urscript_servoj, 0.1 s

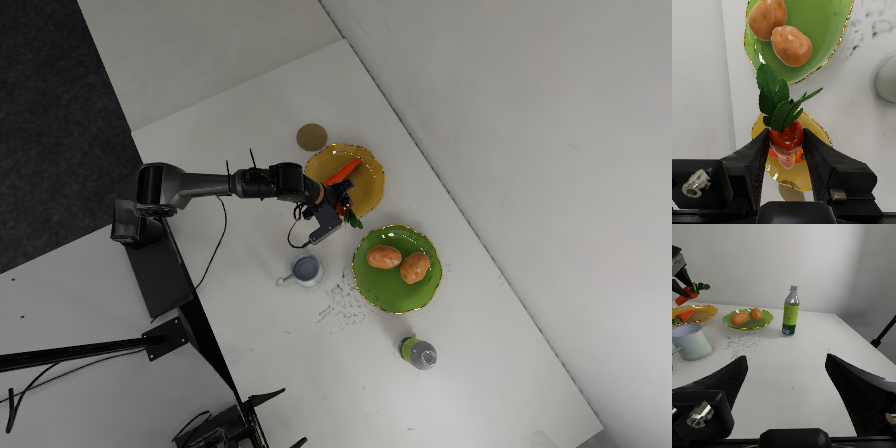R joints -1 -1 2 -2 17 -3, 181 -299 165, 97 -2 -24, 0 -99 11, 100. L joints -25 125 -117 1 58 67, 506 66 161, 45 -17 -88, -89 -1 -46, 38. Camera 370 -158 955, 12 23 -96, 88 -47 0
servoj([-0.0251, -0.0247, 0.0418, -0.0328, 0.2987, -0.0606]) # right
rq_move(0) # right
servoj([-0.4341, 2.1862, -2.0500, 0.0159, 1.0194, 1.1697]) # left
rq_move(157) # left

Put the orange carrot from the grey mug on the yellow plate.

servoj([-0.4091, 2.2639, -2.1061, 0.0661, 1.0194, 1.3818]) # left
rq_move(255) # left
